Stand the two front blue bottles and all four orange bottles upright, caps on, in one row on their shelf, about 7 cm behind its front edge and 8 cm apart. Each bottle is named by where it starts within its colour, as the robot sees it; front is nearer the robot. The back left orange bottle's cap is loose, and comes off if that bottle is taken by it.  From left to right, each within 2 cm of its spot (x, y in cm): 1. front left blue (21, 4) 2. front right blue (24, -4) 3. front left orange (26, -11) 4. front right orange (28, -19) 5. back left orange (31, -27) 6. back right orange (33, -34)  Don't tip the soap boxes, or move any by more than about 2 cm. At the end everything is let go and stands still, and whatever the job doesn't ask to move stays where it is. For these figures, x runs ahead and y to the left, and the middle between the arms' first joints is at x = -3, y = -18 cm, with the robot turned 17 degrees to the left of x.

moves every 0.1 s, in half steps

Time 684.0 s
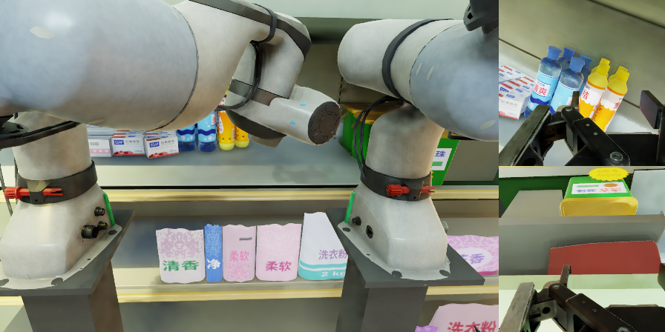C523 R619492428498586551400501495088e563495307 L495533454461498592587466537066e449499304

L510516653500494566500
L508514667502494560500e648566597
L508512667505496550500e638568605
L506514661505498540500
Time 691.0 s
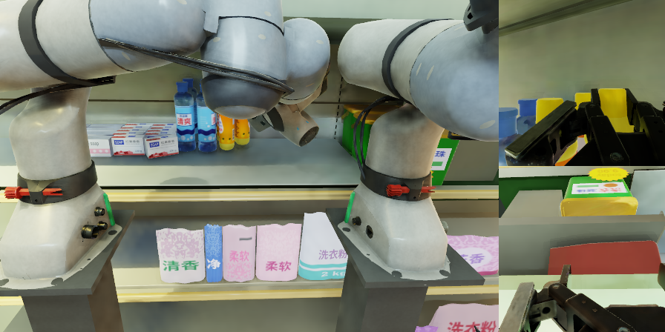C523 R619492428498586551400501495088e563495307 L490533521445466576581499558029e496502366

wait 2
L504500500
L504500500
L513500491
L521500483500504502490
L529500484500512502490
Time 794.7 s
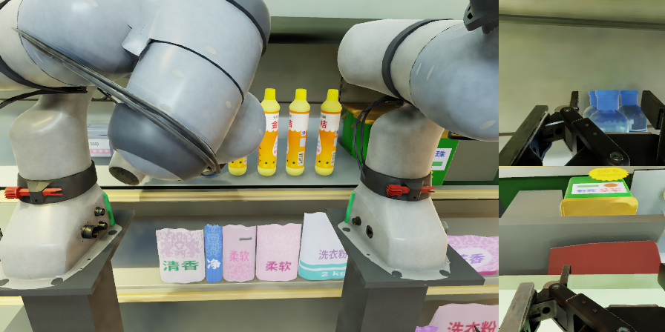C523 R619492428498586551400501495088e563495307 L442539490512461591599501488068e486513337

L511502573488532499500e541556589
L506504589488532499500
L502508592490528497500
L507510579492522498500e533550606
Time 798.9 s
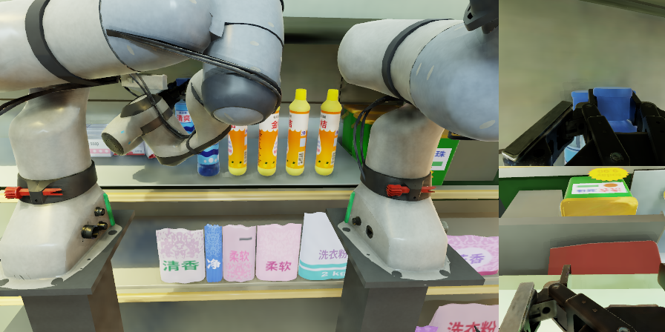C523 R619492428498586551400501495088e563495307 L447537510532469590594499466034e497506369

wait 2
L513502489
L525502478502498500490
L539500458502494500490
L546498439500492498490
L539490422500486496490
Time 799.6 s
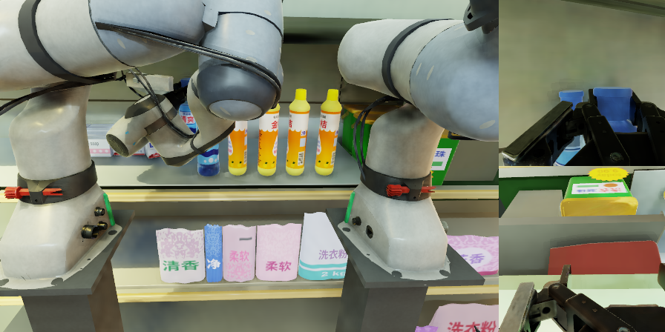C523 R619492428498586551400501495088e563495307 L452537507532470590594502467034e496502363

L529482414500482496490
L509476412500478494490
L491474415500474494490
L469480422500470494490e438418406
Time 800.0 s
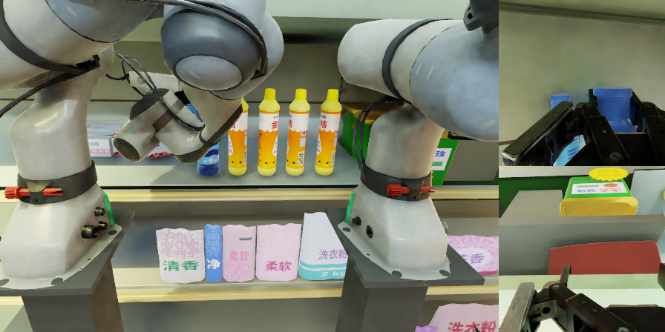C523 R619492428498586551400501495088e563495307 L455535495524469592597502476034e489490348

L456486427500468494490e439428418
L448496429500466496490
L446500431502466496490
L452506431502464496490
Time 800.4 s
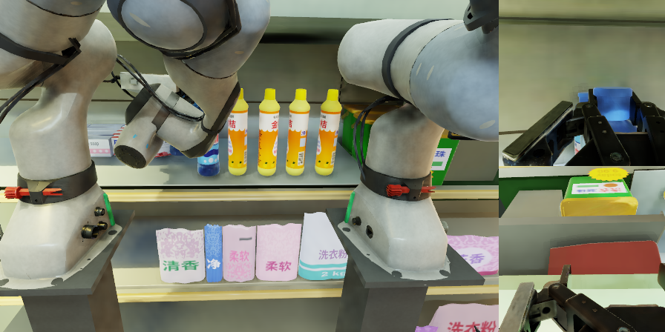C523 R619492428498586551400501495088e563495307 L446534486506469595600501494034e481479339

L460510429502464496490
L480514429500468496490
L499518426500472496490
L521516417500480496490e425440457
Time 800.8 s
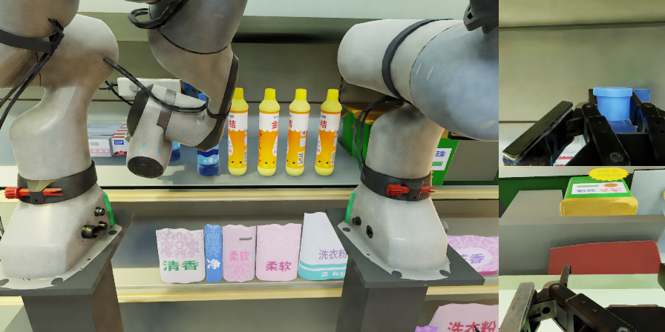C523 R619492428498586551400501495088e563495307 L441536476488469594599500513034e474470335

L537514416500488498490
L541506428
L544502439504506498490
L539498446504510498490
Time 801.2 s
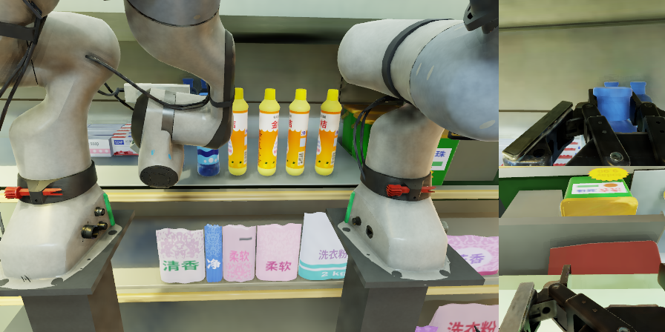C523 R619492428498586551400501495088e563495307 L445538468484471594599501517034e465462332

L537498454506512498490
L535496460506512498490
L532498464506512498490
L530500470506512498490
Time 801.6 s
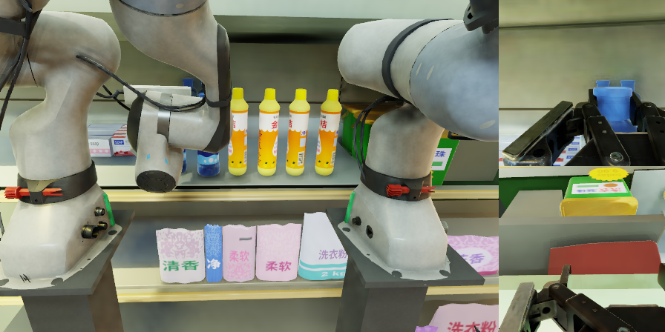C523 R619492428498586551400501495088e563495307 L448539463487471595599501513034e461459331

L530500472506512498490
L526500476506510498490
L521502479508508497490
L517506483508508497490
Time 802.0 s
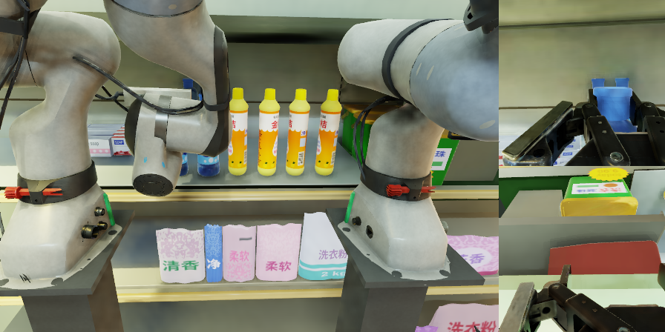C523 R619492428498586551400501495088e563495307 L450540461490472595599502511034e460459330

L517510485508506497490e513530485
L517508489506506496490e515528485
L515510491506506494490
L514510493504504492490
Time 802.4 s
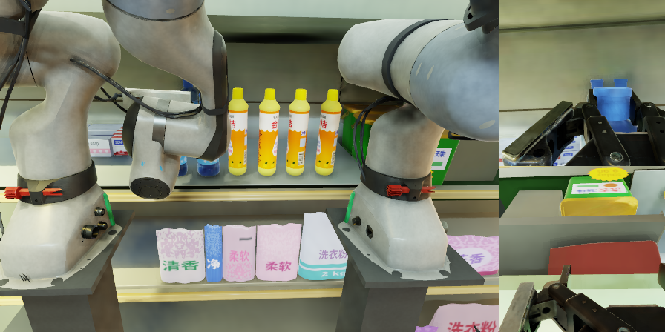C523 R619492428498586551400501495088e563495307 L450540460491471595599503510034e460460330

L516510493504504492490
L516510493504504492490
L516510493504504492490
L516510495504504494490
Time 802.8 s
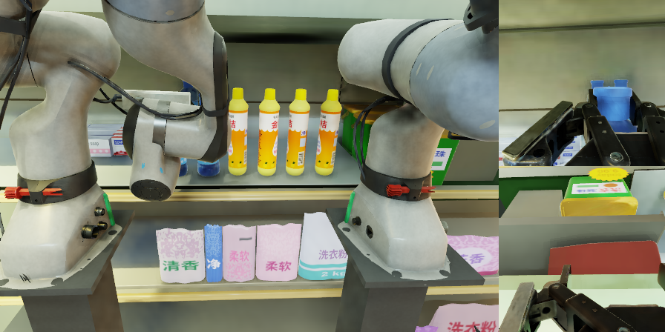C523 R619492428498586551400501495088e563495307 L450540460491469595599502510034e461460330

L516510499502504494490
L518510501502504496490
L516510503
L512510503
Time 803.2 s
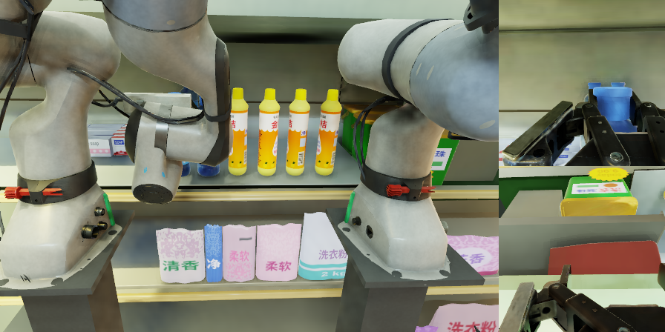C523 R619492428498586551400501495088e563495307 L451540459492467594600500509034e462462329

L508510502
L504510502
L500510502
L500510502
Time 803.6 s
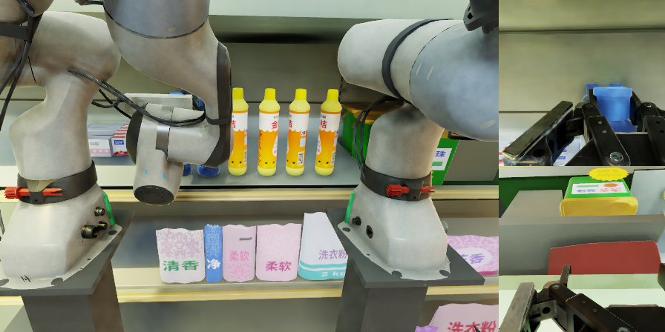C523 R619492428498586551400501495088e563495307 L452540459492467594600500508034e462463328

L500510502
L500510502
L500510500496500500518
L500510500496500500518
L500510500494500500518
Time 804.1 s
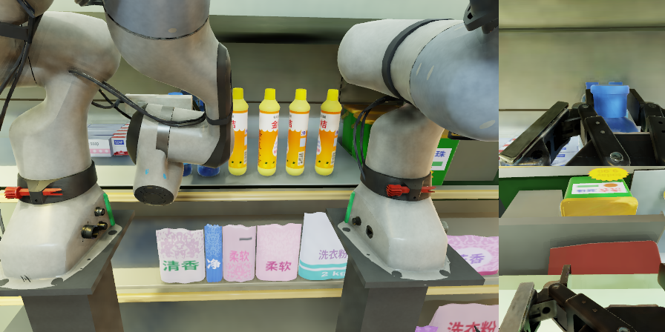C523 R619492428498586551400501495088e563495307 L452541459492468594600499508046e462464328

L500504500496500500512
L496496502
L494492502
L496492502
L496492502
L496492502
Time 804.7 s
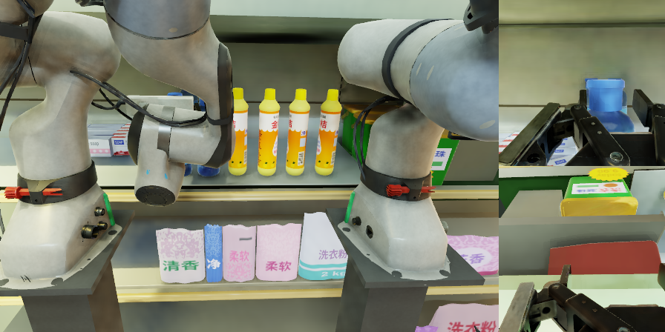C523 R619492428498586551400501495088e563495307 L453542459492469595600499508052e462463328

L496494502
L496494500
L499496486
L504498470502502502500
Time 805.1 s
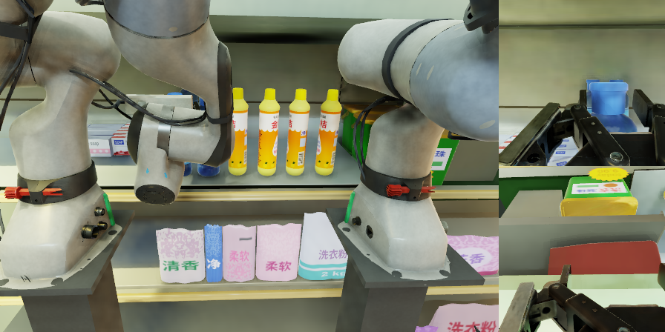C523 R619492428498586551400501495088e563495307 L452541460492469595600498508052e461463327

L509500444
L510502429
L509504426
L508506430
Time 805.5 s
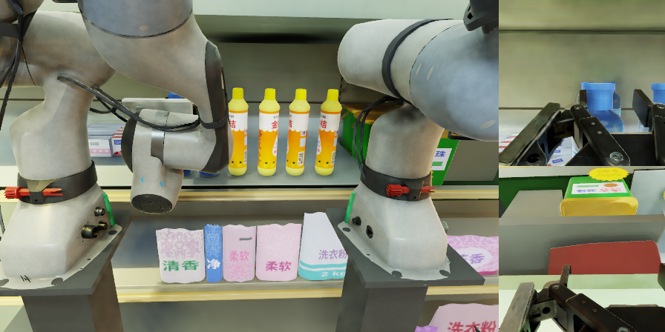C523 R619492428498586551400501495088e563495307 L455541453494467594600498505052e457462325

L502506438
L497506446498494502500
L497506452498494502500
L497504458498494502500e490462529
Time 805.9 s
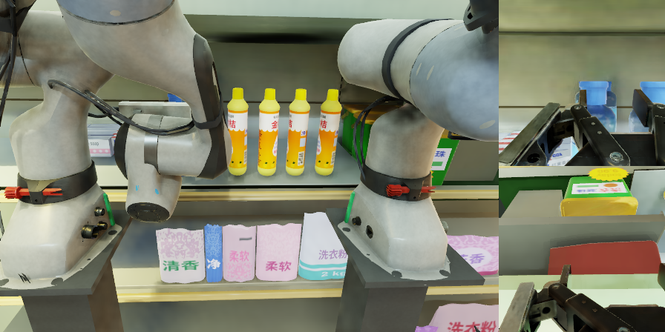C523 R619492428498586551400501495088e563495307 L455541447495467594600499505052e453459324

L498504460498494502500e492464530
L500504460498492502500
L500506460498492502500
L500506460498492502500
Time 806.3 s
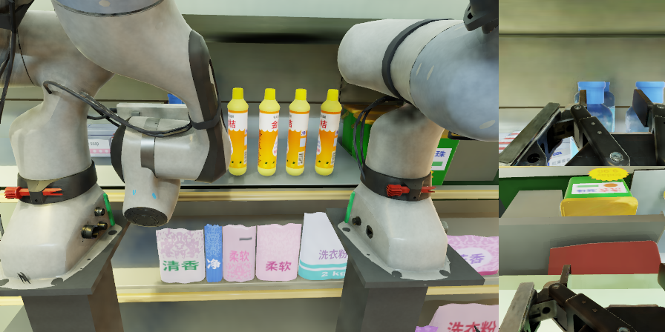C523 R619492428498586551400501495088e563495307 L456541445496466594600499504052e452458325

L500506466498492502500
L498504472498492502500
L498504476498492500500
L497502478498492500500
